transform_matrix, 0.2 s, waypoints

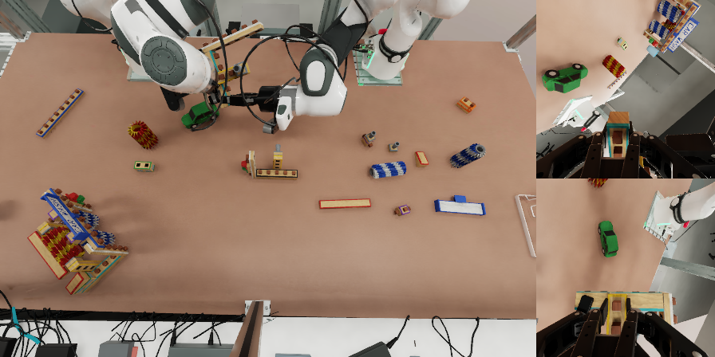R 339 -139 338, -58 0 -81, -77 -32 55, 31. L 356 -111 275, -15 -97 -21, 64 -26 73, 32. Camera 839 24 935, -32 0 -95, -1 100 0
right matrix: 0.260 -0.770 -0.582 0.339 -0.948 -0.318 -0.004 -0.139 -0.182 0.553 -0.813 0.338; gripper: 0.031
left matrix: 0.756 0.638 -0.148 0.356 0.027 -0.256 -0.966 -0.111 -0.655 0.726 -0.210 0.275; gripper: 0.032

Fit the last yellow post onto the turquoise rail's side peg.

right matrix: 0.258 -0.770 -0.583 0.337 -0.949 -0.317 -0.001 -0.138 -0.184 0.554 -0.812 0.337; gripper: 0.000
left matrix: 0.756 0.638 -0.148 0.356 0.027 -0.256 -0.966 -0.111 -0.654 0.726 -0.211 0.275; gripper: 0.000
